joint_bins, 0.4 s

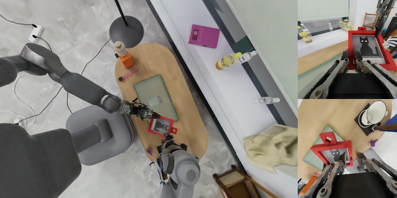R joints -5 47 -46 94 158 -1 82, 421 -153 206, -6 5 -100, -62 -78 0, 33. L joints 51 -56 33 -92 -27 -7 -16, 447 -35 177, 75 -59 -30, -62 -79 -1, 14. Camera 411 54 841, 2 6 -100, 93 -37 0

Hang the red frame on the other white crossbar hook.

129 129 123 125 128 128 124 98 128 128 128 128 128 128 128 0
